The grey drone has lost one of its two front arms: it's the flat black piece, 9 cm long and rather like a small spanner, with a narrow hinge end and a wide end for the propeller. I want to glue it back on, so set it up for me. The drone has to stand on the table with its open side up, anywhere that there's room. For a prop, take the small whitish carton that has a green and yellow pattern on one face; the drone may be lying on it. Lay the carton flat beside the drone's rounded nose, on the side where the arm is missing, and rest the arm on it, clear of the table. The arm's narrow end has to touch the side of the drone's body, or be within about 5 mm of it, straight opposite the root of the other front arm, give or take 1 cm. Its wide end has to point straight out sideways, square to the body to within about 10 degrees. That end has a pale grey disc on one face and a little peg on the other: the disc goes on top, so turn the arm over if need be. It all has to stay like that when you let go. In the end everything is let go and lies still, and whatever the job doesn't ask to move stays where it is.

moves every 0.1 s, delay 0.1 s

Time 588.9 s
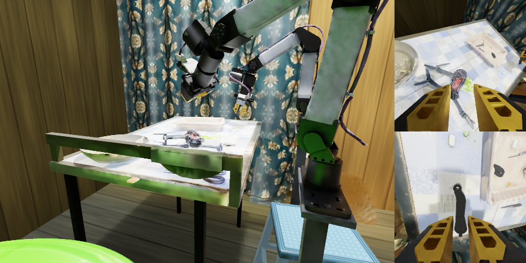C513 R550538514466594491408469524020 L495511428470560574581474553034

R455460473473518541490 L517490546534527511500
R451459466468513539490 L527489536532529512500
R451456461465509538490 L533488529531530513500
R451453453461503535490 L542489518529531514500
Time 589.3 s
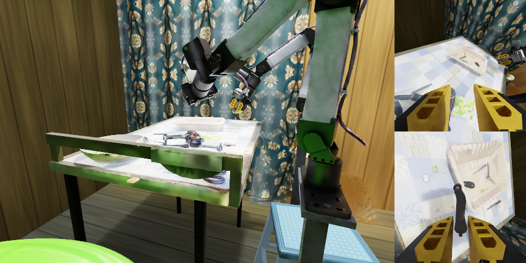C513 R540534506439576478426455550020 L500511439486534593592471525034

R453451448459499532490 L547490511528531515500
R458454443456494526490 L550492503524530515500
R464459439455489521490 L550493498522528515500
R474461437456483516490 L542494495517523513500
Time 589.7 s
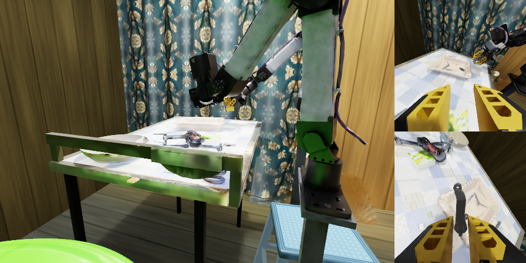C513 R529529492426552457435461565020 L510511441505513599598479498034

R481458435457479514490 L534497494513518510500
R490458434460475512490 L524499495508512506500
R497458433463471510490 L517502496504508503500
R504460439468470508490 L512506497501505500500
